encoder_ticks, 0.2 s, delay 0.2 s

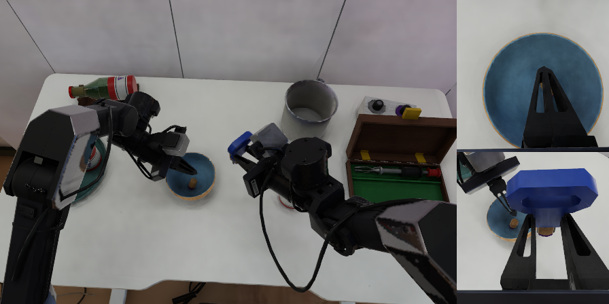R joints 38 113 -46 -41 8 0, 361 -21 213, 64 65 -41, 71 -71 -3, 23. L joints -15 144 -97 38 -52 85, 383 94 79, -15 -76 -63, -98 21 -2, 0. Camera 52 -4 790, 48 2 -88, 4 -100 0
2484,3329,1526,1578,2136,2042,23,1879,3687,946,2481,1462,3017,0

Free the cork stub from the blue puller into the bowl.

2466,3627,1356,1407,2451,1913,0,1919,3729,848,2621,1524,3107,0
